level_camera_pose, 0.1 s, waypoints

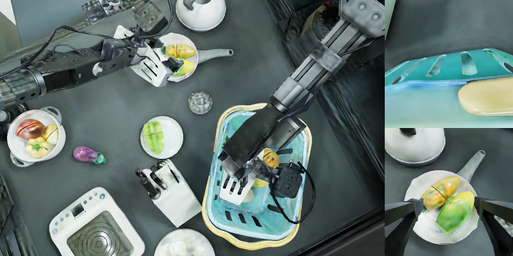R -44 678 285, 60 70 39, 66 -15 -74, 61. L 119 706 19, 20 97 -15, 40 6 92, 49. Camera 753, 1 99 17, 100 -1 0
R489670321560570539566485426061 L530676255520597485540506592049

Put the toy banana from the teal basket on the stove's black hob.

R489669321560570539566485426061 L532681256521597488539503592054
